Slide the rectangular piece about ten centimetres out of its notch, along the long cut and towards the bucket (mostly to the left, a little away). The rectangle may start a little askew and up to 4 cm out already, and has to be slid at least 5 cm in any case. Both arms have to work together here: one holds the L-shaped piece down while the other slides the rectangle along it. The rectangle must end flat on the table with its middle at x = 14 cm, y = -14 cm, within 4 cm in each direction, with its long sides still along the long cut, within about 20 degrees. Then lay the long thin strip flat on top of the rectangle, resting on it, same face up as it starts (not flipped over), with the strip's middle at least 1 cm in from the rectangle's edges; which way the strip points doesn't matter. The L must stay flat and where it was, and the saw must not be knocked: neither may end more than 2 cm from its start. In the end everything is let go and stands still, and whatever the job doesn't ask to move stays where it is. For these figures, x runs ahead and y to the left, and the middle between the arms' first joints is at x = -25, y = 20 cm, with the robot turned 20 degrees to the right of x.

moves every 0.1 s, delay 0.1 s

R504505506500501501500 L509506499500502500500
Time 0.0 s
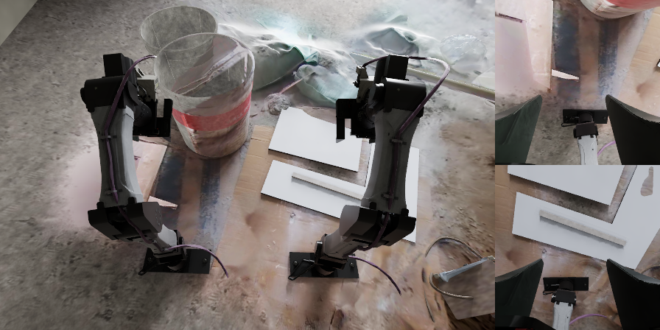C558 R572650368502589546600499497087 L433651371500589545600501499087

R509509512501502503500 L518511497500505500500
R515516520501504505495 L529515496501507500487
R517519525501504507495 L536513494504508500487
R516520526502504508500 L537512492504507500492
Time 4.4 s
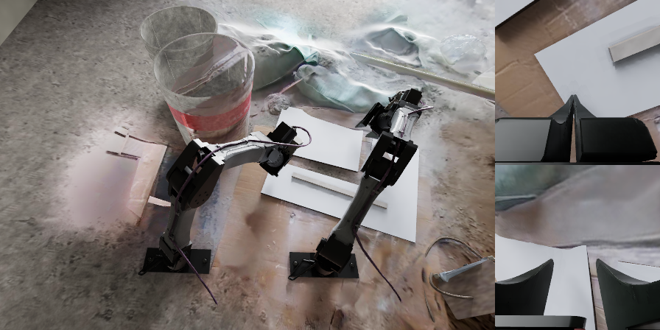C558 R615718430480579558578549461058 L523717380530590530570501429000

R502503501 L504510494499503500500
R502505500 L504510494499503500500
R501508499 L504510494499503500500
R501511499 L504511494499503500500
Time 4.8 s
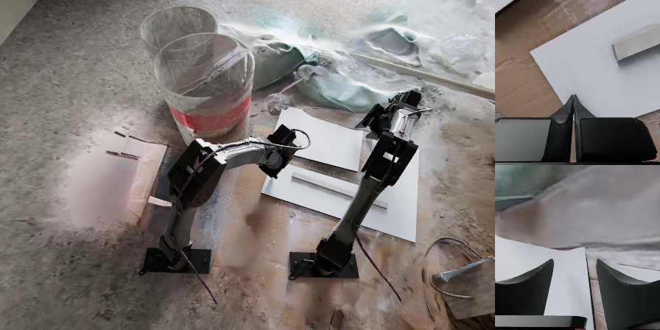C558 R615718431479577560578550462058 L522719379529591529570501429000

R501513498 L504512494499503500500
R500514496 L504512494498503501500
R500513495497501501500 L504512494498503501500
R500514495497501501500 L504512494498503500500
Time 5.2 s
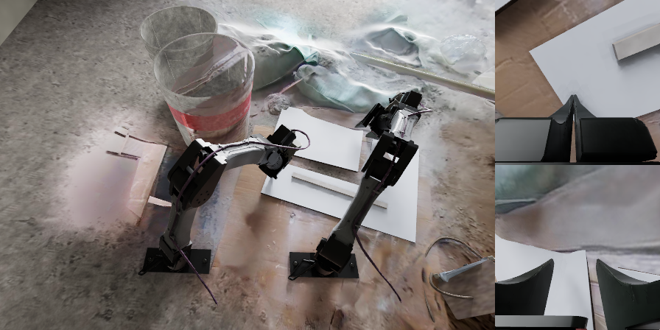C558 R615718432479576562577551463057 L522720379529591529570501429000

R500514495497501501500 L504512494498503500500
R500514495497501501500 L504512494498503501500
R500514495497501501500 L504512494498503501500
R500514495497501501500 L504512494498503500500
R500514495497501501500 L504512494499503500500
R500514495497501501500 L504512494498503501500
R500514495497501501500 L504512494498503501500
R500514495497501501500 L504512494498503501500
R500514495497501501500 L504512494498503501500
R500514495497501501500 L504512494498503501500
R500514495497501501500 L504512494498503501500
R496512498496501502500 L504512494498503501500
R491510501495501502500 L504512494498503500500
R489509502495501502500 L504512494498503500500
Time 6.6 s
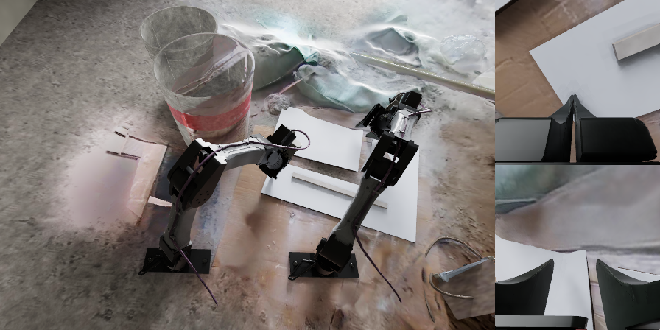C558 R615718432479576562577551463057 L522720379529591530570501429000

R488509505496502501500 L504512494498503501500
R484509506497500502500 L504512494498503501500
R481508506498499504500 L504512494498503501500
R476508506498497506500 L504512494498503501500
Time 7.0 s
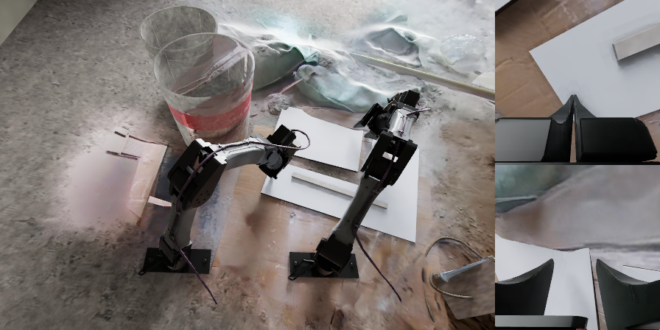C558 R613718432479577560577551461057 L522720379529591530570501429000

R473507505498497508500 L504512494498503500500
R464506504498495511500 L504512494498503500500
R455506503497494514500 L504512494498503501500
R446506502496492517500 L504512494498503501500
R437506501495491520500 L504512494498503501500
R430505500495491520500 L504512494498503501500
R424506500495491521500 L504512494498503500500
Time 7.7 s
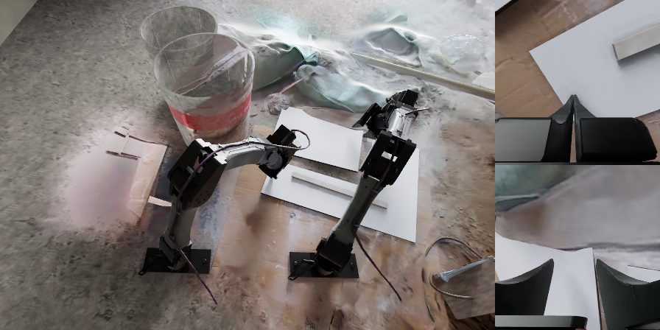C558 R612718432479577560577551461058 L522720379529591530570501429000

R425506500495491521500 L504512494498503500500
R427506501496491521500 L504512494498503501500
R425506502496491521500 L504512494498503501500
R426505502496491520500 L504512494498503501500
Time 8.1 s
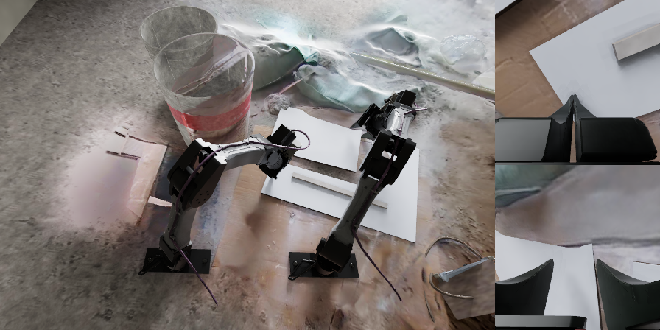C558 R610718431479578559577551461058 L522720379529591530570501429000

R427506503496490520500 L504512494498503500500
R423505503496490521500 L504512494498503500500
R425505503497490521500 L504512494498503501500
R426505503496490521500 L504512494498503501500
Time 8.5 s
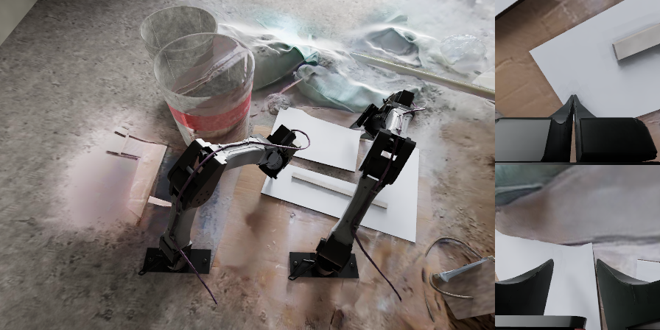C558 R609718431479578559577550460058 L522720379529591530570501429000

R427505503496490521500 L504512494498503500500
R424505503497490521500 L504512494498503500500
R424505503497490521500 L504512494498503501500
R424505503496490521500 L504512494498503501500
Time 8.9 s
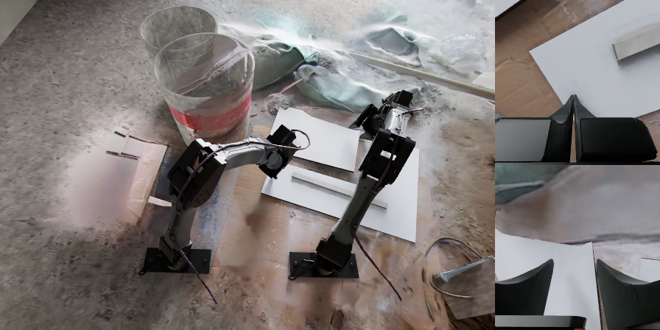C558 R608718431480578559577550460058 L522720379529591530570501429000

R426505503496490521500 L504512494498503501500
R428505503497490521500 L504512494498503501500
R423505502497490521500 L504512494498503500500
R423505502497490521500 L504512494498503501500
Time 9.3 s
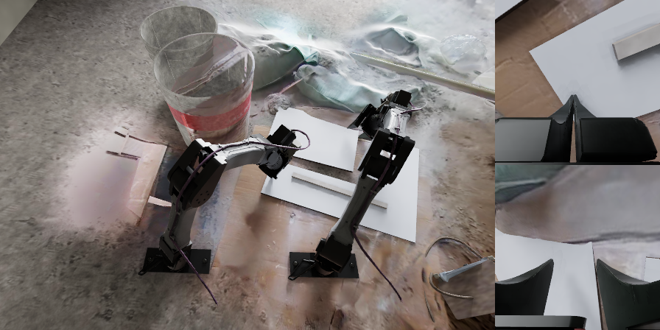C558 R607718431480578559577550460058 L522720379529591530570501429000

R424505502496489522500 L504512494498503501500
R425505503496489522500 L504512494498503501500
R428504503497489522500 L504512494498503500500
R423505503497490521500 L504512494498503500500
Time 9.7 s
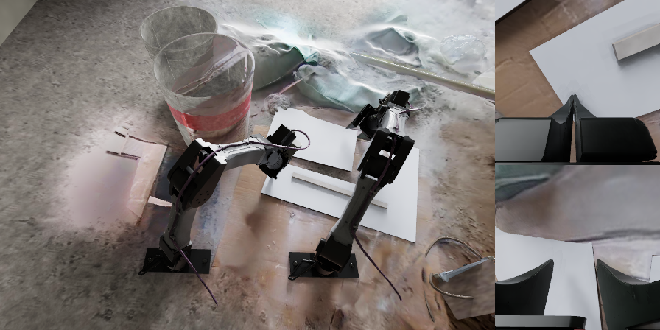C558 R606718430480579559577550460058 L522720379529591530570501429000

R423505503497489521500 L504512494498503501500
R424505502497489521500 L504512494498503501500
R425505502497489522500 L504512494498503501500
R426505502497489522500 L504512494498503501500
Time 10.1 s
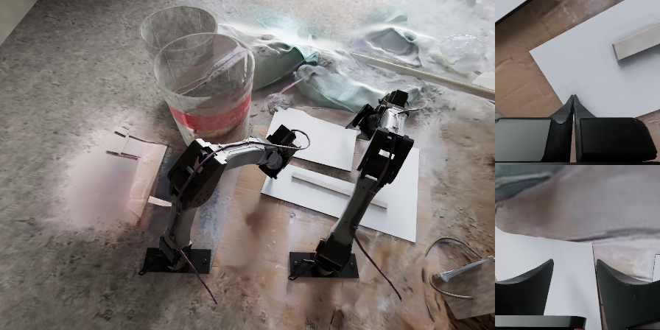C558 R605718430480579559577549460058 L522720379529591530570501429000

R427505502497489522500 L504512494498503501500
R428505502497489522500 L504512494498503500500
R428505502497489522500 L504512494498503501500
R428504503497489522500 L504512494498503501500
R428505503497489522500 L504512494498503501500
R428504503497489522500 L504512494498503500500
R428504503497489522500 L504512494498503500500
R428504503497489522500 L504512494498503501500
R428504503497489522500 L504512494498503501500
R500500500500500500500 L504512494498503501500
L504512494498503500500
R495501500 L504512494498503500500
R494501500 L504512494498503501500
R496504505 L504512494498503501500
R498507511498499502500 L504512494498503500500
R500507518 L504512494498503500500
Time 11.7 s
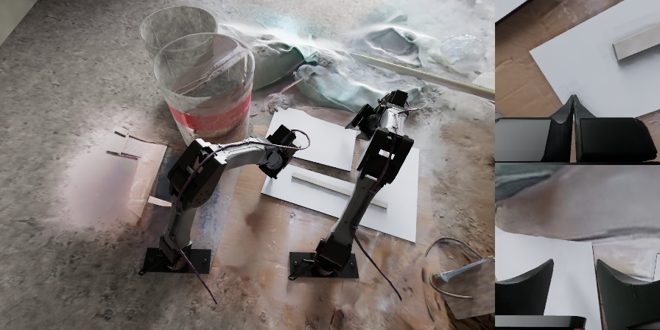C558 R605718430480579557577549459058 L522720379529591530570501429000

R502506524 L504512494498503501500
R489505519500497503500 L504512494498503501500
R476505514500496506500 L504512494498503501500
R460504508499494511500 L504512494498503500500
